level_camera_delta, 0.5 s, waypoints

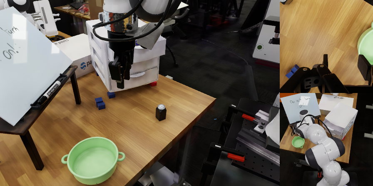R -51 335 543, -1 100 1, -30 1 -96, 51. Camera 599, 0 57 82, 100 0 0

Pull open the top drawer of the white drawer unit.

R540434640498561498499
